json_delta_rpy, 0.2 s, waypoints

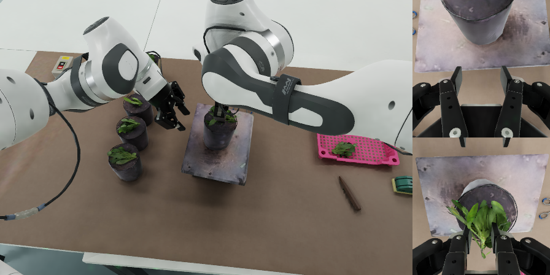R 479 12 229, 0 0 -100, 100 -10 0, 26. L 494 124 173, -5 -49 -87, -99 11 0, 55. Camera -10 5 864, 54 6 -84, 9 -100 -1

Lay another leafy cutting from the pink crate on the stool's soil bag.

{"right": {"position": {"x": 7.1, "y": 5.5, "z": -15.0}, "rotation": {"roll": -0.1, "pitch": -0.3, "yaw": -1.4}}, "left": {"position": {"x": 0.0, "y": -0.2, "z": 0.1}, "grip": 0.64}}
